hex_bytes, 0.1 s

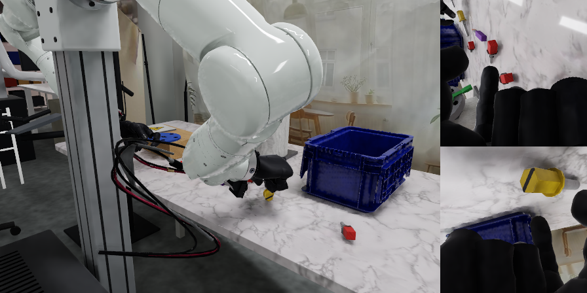R 129 320 743, 0 69 72, -100 1 0, 32, tips -19 -135 198, -7 -171 192, -30 -138 94, -13 -136 83, 2 -128 80. L -230 269 955, 62 4 -78, 48 77 42, 24, tips -32 151 184, -21 171 180, -29 139 86, -18 136 76, 1 130 70. Camera 371, 0 29 96, 100 0 0

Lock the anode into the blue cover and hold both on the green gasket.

8008008008008008009F58008008008008008008008008008008008008008008007F98177B17B1665780B7C800800800800800800800800800800800800800800800
